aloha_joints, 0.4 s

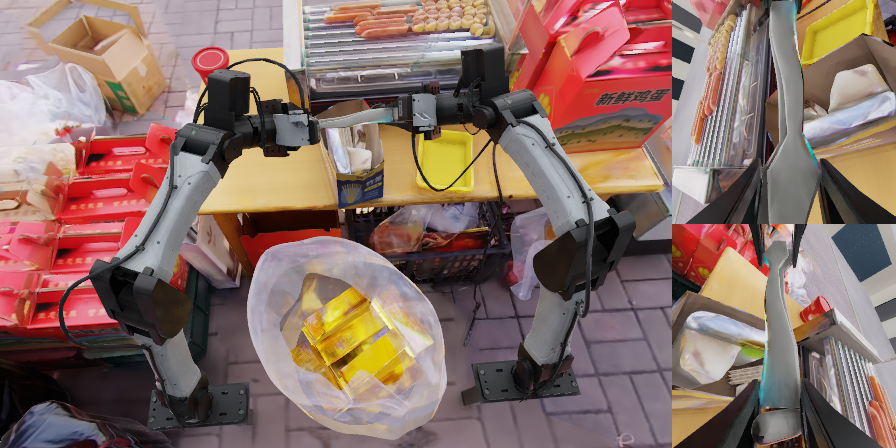R joints 15 113 119 -41 -47 -77, 467 -95 238, 35 85 -40, 71 3 70, 30. L joints -22 109 115 -38 29 71, 464 75 231, 50 -72 -48, -71 -2 -71, 40. Camera -87 42 816, 48 -1 -88, -7 -100 -2
[-0.383, 1.910, 2.001, -0.665, 0.507, 1.239, 0.41, 0.262, 1.976, 2.071, -0.711, -0.815, -1.342, 0.30]

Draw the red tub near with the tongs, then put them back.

[-0.383, 1.909, 2.004, -0.667, 0.503, 1.241, 0.00, 0.261, 1.975, 2.066, -0.694, -0.827, -1.331, 0.72]
